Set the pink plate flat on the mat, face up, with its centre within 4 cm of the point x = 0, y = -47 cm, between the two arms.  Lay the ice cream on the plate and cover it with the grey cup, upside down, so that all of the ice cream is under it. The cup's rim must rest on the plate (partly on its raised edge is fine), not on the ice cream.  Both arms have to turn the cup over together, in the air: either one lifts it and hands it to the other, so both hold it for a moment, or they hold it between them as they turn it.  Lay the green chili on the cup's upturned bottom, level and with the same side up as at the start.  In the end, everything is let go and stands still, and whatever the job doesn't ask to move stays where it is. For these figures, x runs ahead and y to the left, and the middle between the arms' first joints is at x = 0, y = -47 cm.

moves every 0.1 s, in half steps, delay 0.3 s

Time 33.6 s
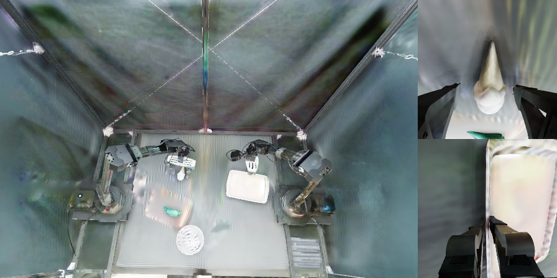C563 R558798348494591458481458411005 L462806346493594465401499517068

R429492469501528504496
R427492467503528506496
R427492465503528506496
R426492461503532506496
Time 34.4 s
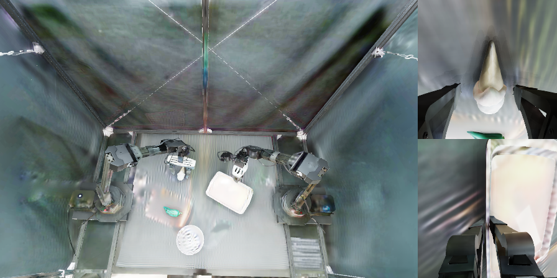C563 R536797335479589459453454425005 L462806346493594465401499517068

R427490463503528506496
R423490464503530506496
R425490467503528506496
R432498473506524503496
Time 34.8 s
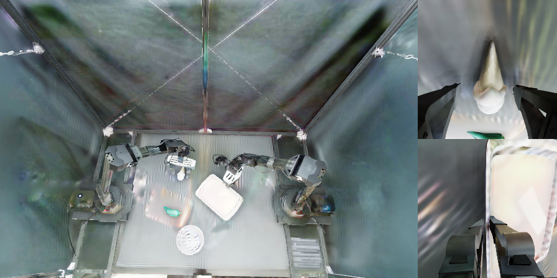C563 R526797328472589464439455435005 L462806346493594465401499517068

R439506482508520501496
R448508487510516499496
R459502493508510501496
R470502500508504501496
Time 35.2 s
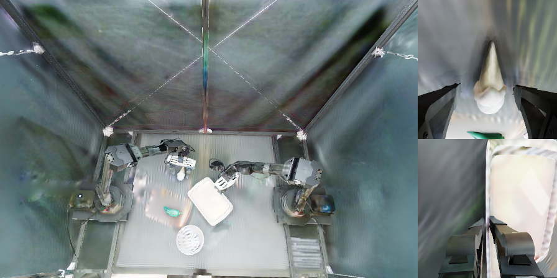C563 R517800321469591471428458445005 L462806346493594465401499517068

R477504507510500499496
R479504507510500499496
R481506507508500499496
R482504504508500499495
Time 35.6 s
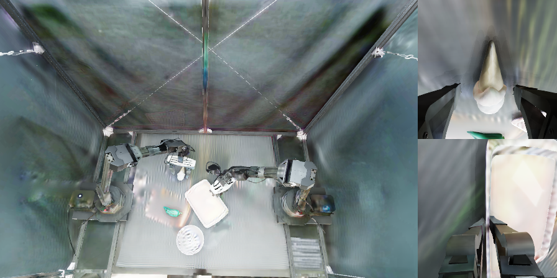C563 R514803319472593476424463446005 L462806346493594465401499517068

R482506502508500499495
R482506500508498499495
R482504500506498501495
R480496501
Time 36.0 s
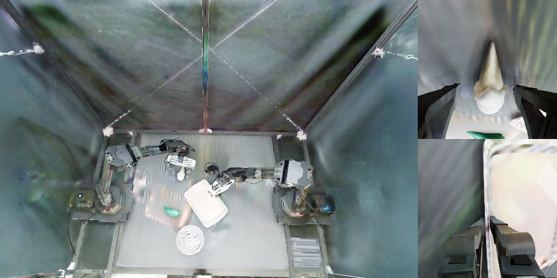C563 R513806320476595479422469446006 L462806346493594465401499517068

R482494500
R482494500
R482496500
R482494500
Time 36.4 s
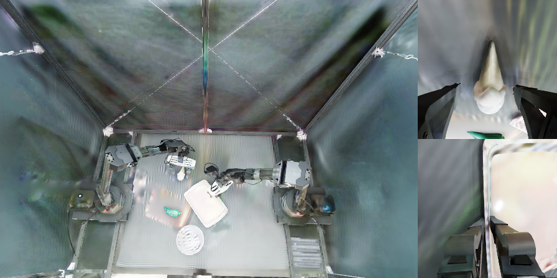C563 R513807320478596481422471445006 L462806346493594465401499517068

R484494498
R482496500
R484496500
R482494500
R482496500
R482494500
R482494500
R482496500
R482494500
R482494500
R482494500502500504516 L500500502500500500493
R484496500502498504516 L500500502500500500493
R484496500502498504512 L500500500500500500486
R491498505 L502500502500500500486
R493498507 L500502500500500500486
R493498507 L500500502500500500486
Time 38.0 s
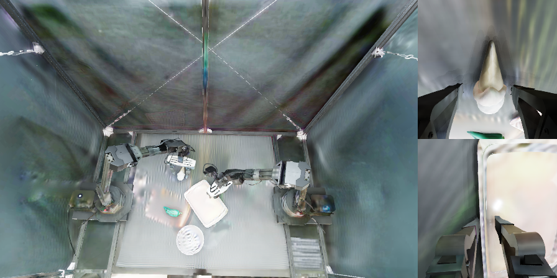C563 R512806319477595481422470445020 L462806346493594465401499517057

R493498507 L498502502500500500486
R493498507 L500500500500500500486
R493498507 L500502500500500500486
R493498507 L502500500500500500493
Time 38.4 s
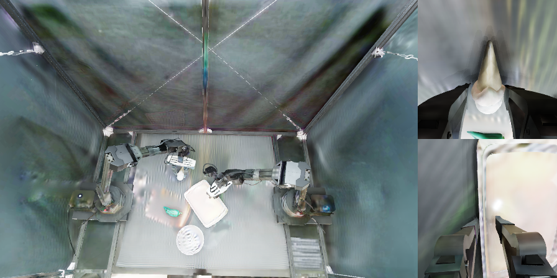C563 R512806319477595481422470445020 L462806346493594465401499517038

R493498507 L500500500500500500493
R497474506501504504500 L500500502500500500493
R503448508499508506500
R499442496493522511500
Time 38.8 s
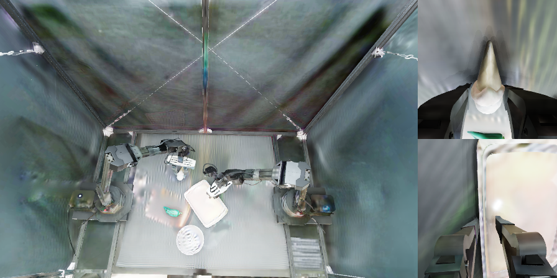C563 R512806319477595481422470445020 L462806346493594465401499517038

R490444483492534517500
R487456475488540520500 L502474500
R482460468489540522500 L502448500
R481464464487542522500 L520440481500484498490
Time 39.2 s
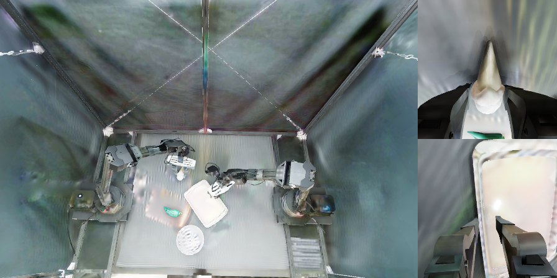C563 R513801318473594480417467455021 L462806346493594465401499517038

R481464462487540522500 L538446463502470498490
R483466462484540520500 L552466447502462498490
R481466462482540520500 L555484438500462498490
R481466462482540518500 L554494437500460498490
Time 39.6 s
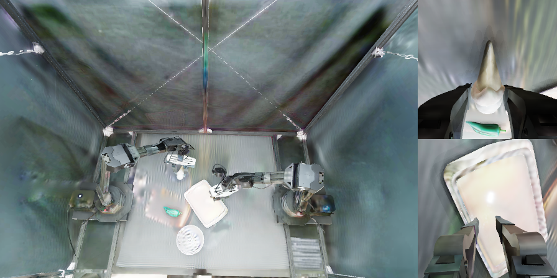C563 R512798311460590481412457481021 L464799344496594465400498508038

R483468462480540517500 L551498439498458500490
R483468460480538517500 L549498439498460500490
R485466460480538517500 L546498438500460500490
R483466460478538517500 L548498435500458498490
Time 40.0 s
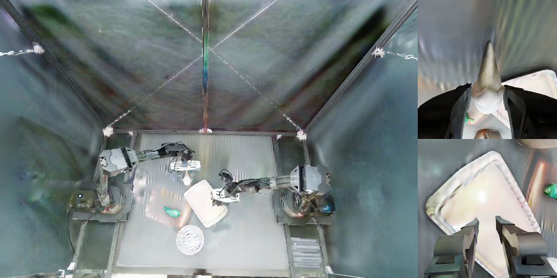C563 R510795304449584483414449509021 L475797334505594466402499482038

R483466460478538515500 L548498437500458498490
R485468460475538513500 L548500437498460500490
R483466460476536515500 L546500438498460500490
R485466460475534513500 L549500439500460500490
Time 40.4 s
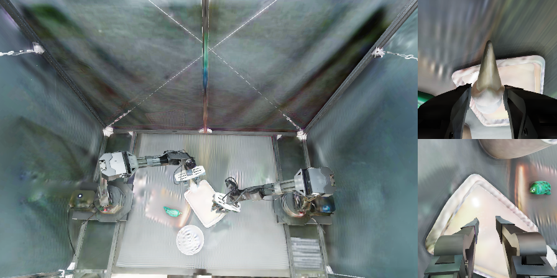C563 R509792296440578485423448537021 L484797324514594469410499457038

R487468459474534514500 L547500440500460498490
R488474473483522510500 L533500459500476498490
R491476477485520508500 L528508468500480500490
R489474479483522508500 L527514474500478500490
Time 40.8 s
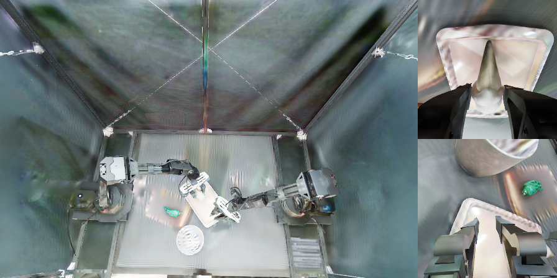C563 R507789288433573488437452561021 L493797313521594473424498435038

R489474475483522508500 L525522473500480500490
R489478481489514507500 L517518476500488500490
R490478487491512507500 L508522485
R489480489491512507500 L503524496
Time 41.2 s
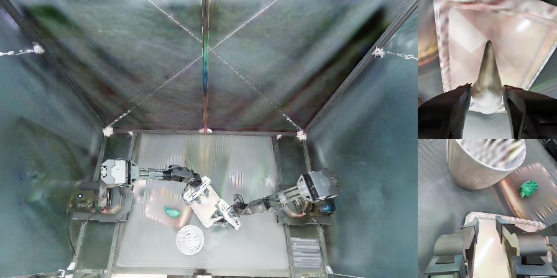C563 R506787284430570489446458573021 L498798309525594477433499425038

R489478489491510507500 L502526500
R490480487493508507500 L499526496
R490480487493508507500 L495528495
R490482487493508507500 L495530495
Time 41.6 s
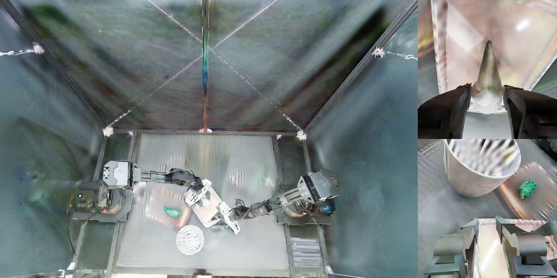C563 R506786281428569490453462579021 L499800307527594478435500424038

R488480485493508507500 L493530495
R489484491497506504500 L491524495
R490486497 L491518493
R488486500 L491514493
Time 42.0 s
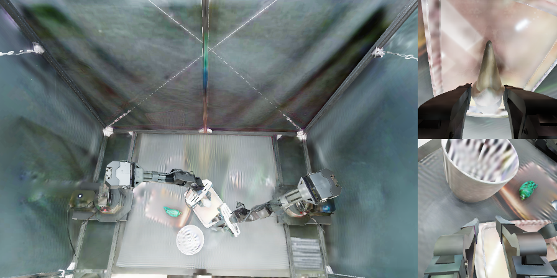C563 R506785279426567491457465583021 L500803308527594478436501423038

R490486497 L491514493
R488484498501498506500 L491514495
R488486498 L491514493
R490488499 L493510495
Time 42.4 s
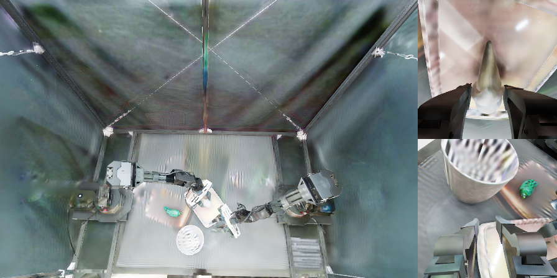C563 R506785279427567491459466585021 L500804308527594478436501423038

R494492501 L496506497
R496494501
hold
hold
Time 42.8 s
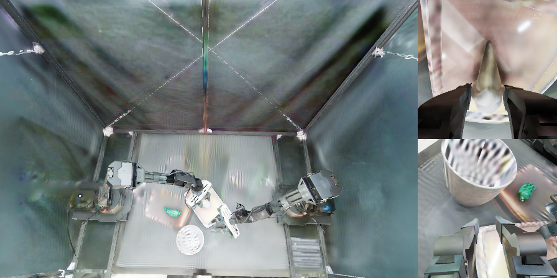C563 R505784279425566491459465584021 L499805307526594477436499423038

hold
hold
hold
hold
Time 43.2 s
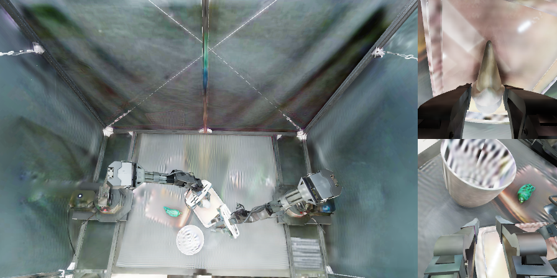C563 R505783279425566491459464584021 L499805307526594477436499423038

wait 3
R500500502500500500540 L500502500500500500531
R500498500500500500540 L500500500500500500531
R500500500500500500532 L500500500500500500520
R500500502500500500513
L501498504
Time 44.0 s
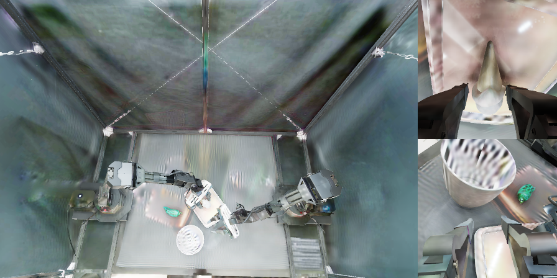C563 R505783278425566491459465584054 L499806307526594477436499424064

hold
hold
hold
R496490484488512502500 L497472508
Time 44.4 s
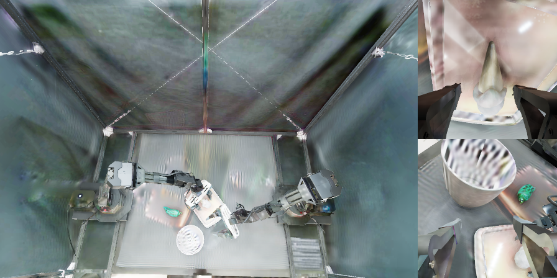C563 R505783278425566491459464584066 L499806307525594477435499424067

R494486469476524503500 L488448516
R495484458472528506500 L475426507497494494500
R496490454474526505500 L467418506496488488500
R497496464482520502500 L470430502494486489500
R498496466482522502500 L464438487492482483500
R497496462476526501500 L456444475489476477500
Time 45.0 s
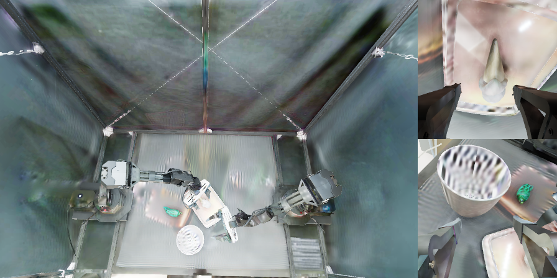C563 R503780274422562494475477594066 L494797307527593477436499423067

R498498468482520502500 L465454478491480479500
R499498464480520503500 L464456470489480479500
R497496462478524503500 L455456463487478477500
R498496466482518502500 L466464468489482481500
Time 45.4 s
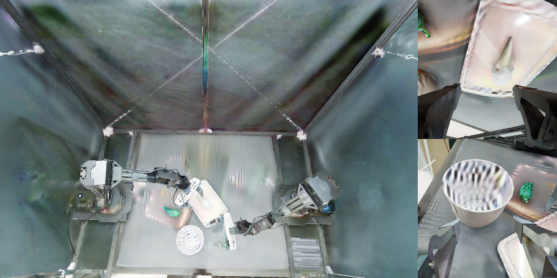C563 R502778268420560497489489599066 L488787304540588476445503416067

R501504478492508499500 L463464466489482479500
R501506492 L457464461485478476500
R501506494 L465470466488482481500
R501508494 L465476462488484481500
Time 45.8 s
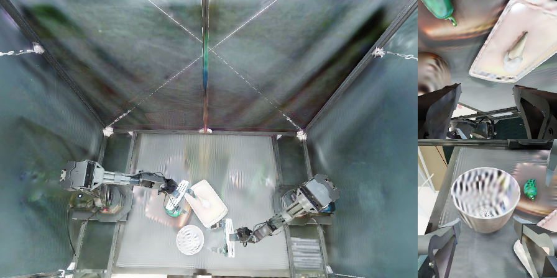C563 R502777264419558500500500600066 L481781299553581476455504411067

R501506494 L458474457485480478500
R503504494 L465480462488484481500
R502504498 L464484458488486481500
L462486453486482482500
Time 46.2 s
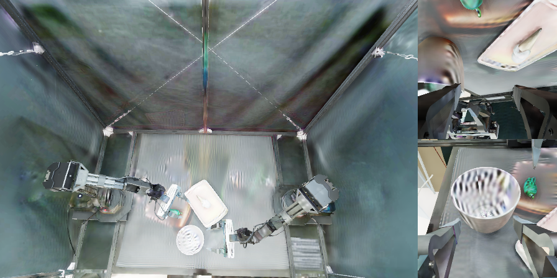C563 R502777264419559501501501600066 L474775292567571477466502406067

L466488454486484486500
L467498446486486488500
L467504444487482490500
L475506451493488493500
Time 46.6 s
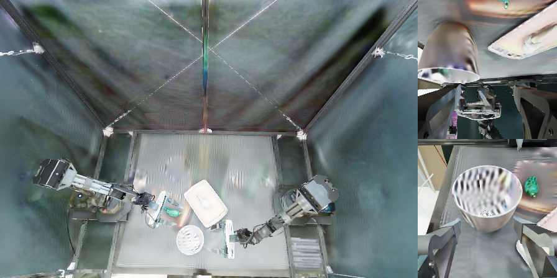C563 R502777264419559501501500600066 L468770283577560478473499404067

L482516454498486498500
L491524463500482502500
L490526455502484504500
L496514468502490502500
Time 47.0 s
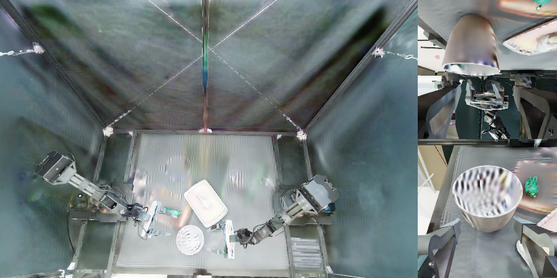C563 R502777264419559500501500600066 L463770275582554482483494402067

L503514475504490501500
L507514479504488501500
L505516475506488501500
L503514475504490501500
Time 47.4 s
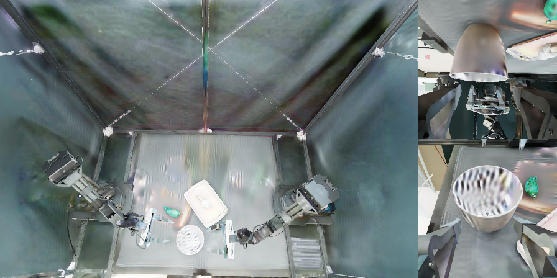C563 R502777264419559500501500600066 L462773270582556489490496401067

L503512479504492501500
L506512481502492502500
L506510481502492502500
L505510479502492502500
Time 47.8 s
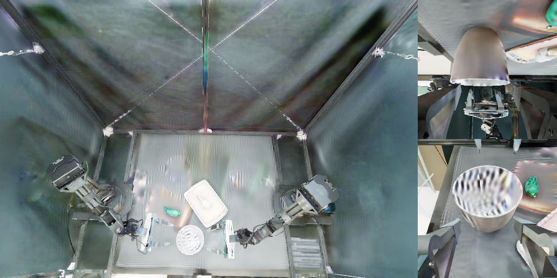C563 R502777264419559500501500600066 L461776267582557496496500400067

L504506483
L503504490
L505500491
L503502492
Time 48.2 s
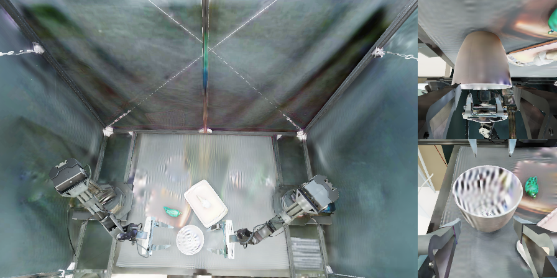C563 R502777264419559500501500600066 L462778265581558501500501400067

L505500491
L503500492
L503500494
L501500496
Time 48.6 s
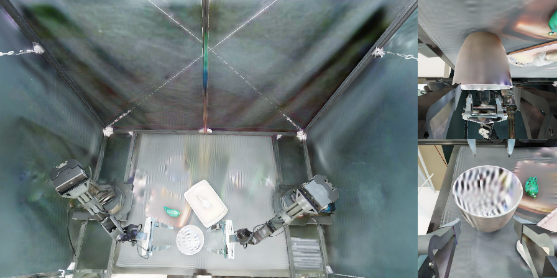C563 R502777264419559500501500600067 L462778265581558501501501400067

hold
hold
hold
hold
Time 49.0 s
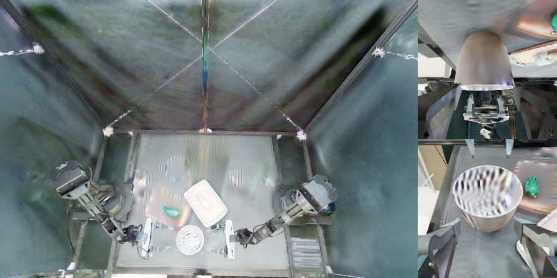C563 R502777264419559500501500600067 L462778264582558501500501400067

R496520499 L506522499
R490542499 L510544501
R490556497 L513554504
R491552505 L511552511
R491542507 L510544513
R485524510 L510528515
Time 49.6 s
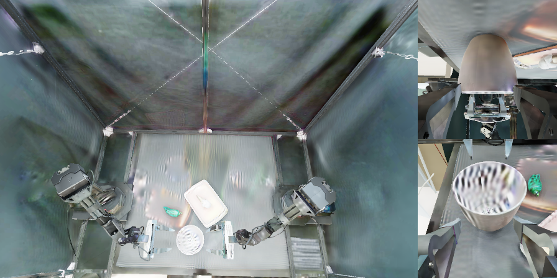C563 R501783262419559500500501600067 L464783262582557499500499400067

R481510511 L516514514
R475500509 L518506514
R474494503 L520500512
R476494505 L515500508
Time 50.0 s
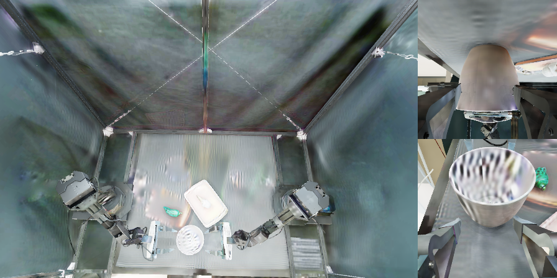C563 R500788263420560500500499600067 L466788263582557500499501400067

R478496505 L515498508
R476494505 L517500508
R478494505 L517500510
R480492505 L513498508
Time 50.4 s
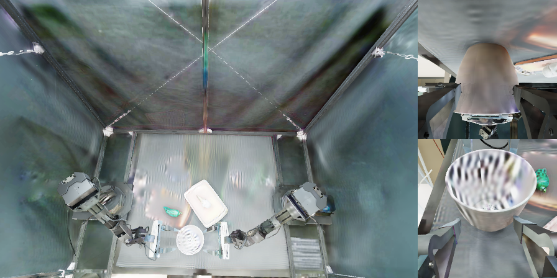C563 R497788263420560500500500600067 L468788263582558500500500400067

R483492506 L511496509
R483490506 L511494509
R483490506 L511494509
R483490506 L509496509
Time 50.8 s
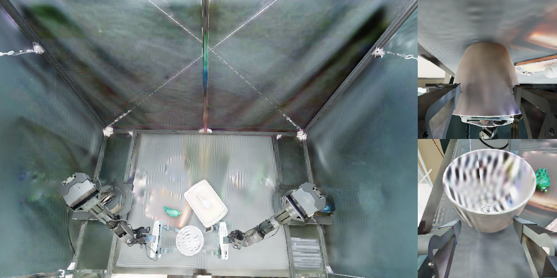C563 R496789262420560500500500600067 L469788263581558500499500400068

R483490506 L511494509
R483492506 L509496509
R483492506 L511496511
R483490506 L511494509
R483490506 L511496509
R483492506 L511496511
R483490506 L511496511
R483490506 L511494509
R483492508 L509496509
R485490506 L511494509
R485492506 L511496511
R483490506 L509496509
R483488506 L511494509
R483490506 L511494509
R483490506 L511496509
R486476514503500506500 L512480517503498496500
R486458518505500509500 L515464522505498493500
R492440533510500513500 L519442538508498487500
R494420549512502519500 L525424551510496483500
R501412572519502526500 L530422577519496475500
R506412592526502533500 L533422599526494470500
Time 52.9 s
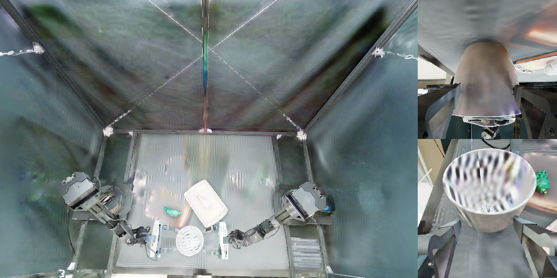C563 R496786263419559500498497600067 L470785263582557500497504400068

R507428600529500535500 L534438609528496468500
R508440596528498533500 L534450607530498470500
R505458568521498523500 L526466579521498477500
R504464564519498524500 L524470578519498477500
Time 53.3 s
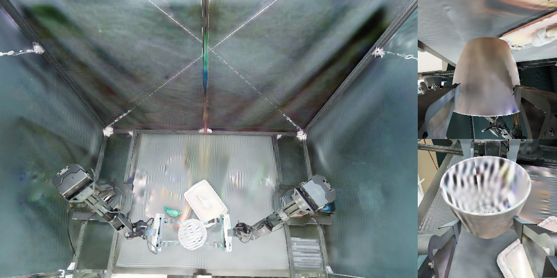C563 R499775275411546506498484599067 L474774274590544504497516401068

R505466570522496527500 L525470582521500475500
R506470580526496529500 L528474591525500473500
R506472580526496529500 L528480591525502473500
R508474578524494527500 L526484589525502475500
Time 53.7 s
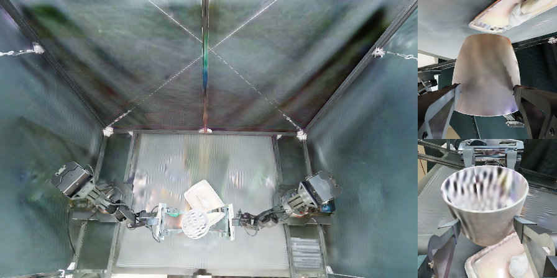C563 R502771285406534508498472596068 L477770284595532506496529404068

R506474578524494527500 L526484589525502475500
R505476572521494525500 L523486582523504477500
R503480566519496524500 L519486572518504480500
R499486557516496518500 L518486558514502482500
